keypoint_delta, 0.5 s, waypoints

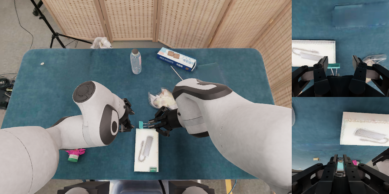R 27 763 174, -74 68 -3, 4 0 -100, 11. L -65 743 189, 31 95 1, -2 0 100, 50. Camera 873, 0 93 37, 100 0 0

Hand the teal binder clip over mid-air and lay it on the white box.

R475510456533518407553518435 L350530601425512503454511497
